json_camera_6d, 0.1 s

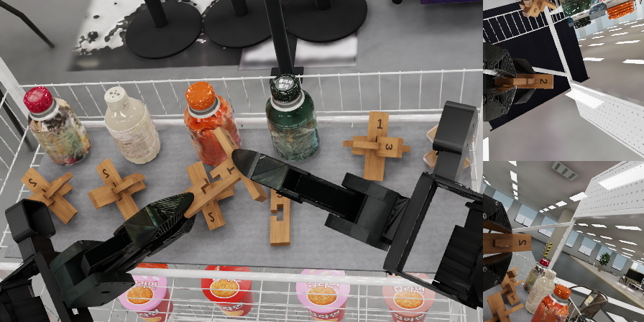R 5 0 684, -84 -35 42, 38 18 91, 24. L -60 47 703, 79 -57 -23, -39 -17 -91, 8. Camera 733, -19 -58 -79
{"right": {"position": [0.005, 0.000, 0.684], "rotation": [0.393, -0.919, 0.023, 0.378, 0.185, 0.907], "gripper": 0.024}, "left": {"position": [-0.060, 0.047, 0.703], "rotation": [-0.481, -0.801, 0.357, -0.388, -0.171, -0.906], "gripper": 0.008}}

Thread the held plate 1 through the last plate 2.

{"right": {"position": [0.000, 0.004, 0.685], "rotation": [0.392, -0.920, 0.019, 0.381, 0.180, 0.907], "gripper": 0.000}, "left": {"position": [-0.060, 0.047, 0.703], "rotation": [-0.481, -0.801, 0.357, -0.386, -0.172, -0.906], "gripper": 0.000}}
